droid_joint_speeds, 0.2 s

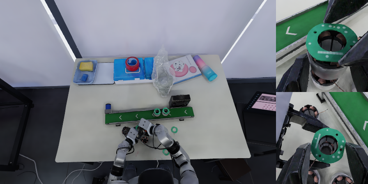R joints -46 -10 28 -5 0 71 43, 310 53 112, 28 66 -70, 91 -41 -2, 40. L joints -5 14 -10 -18 -2 36 -25, 312 63 72, 74 -52 -43, -57 -82 1, 43. Camera 51 51 1084, 46 1 -89, 0 -100 -2

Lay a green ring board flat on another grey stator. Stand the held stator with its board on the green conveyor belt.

[0.00, 0.00, 0.00, 0.00, -0.01, 0.00, 0.00, 0.62, 0.00, 0.00, 0.00, 0.00, 0.00, 0.00, 0.00, 0.60]
